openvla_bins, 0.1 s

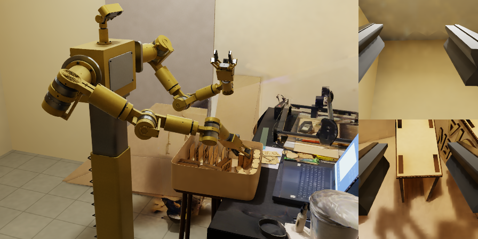R 307 170 1948, 46 43 78, 81 16 -57, 49. L 203 -311 1897, -17 -42 -89, -97 -10 23, 55. Camera 903, 0 -94 -34

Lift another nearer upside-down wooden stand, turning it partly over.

128 128 128 128 128 128 53 128 128 128 128 128 128 156
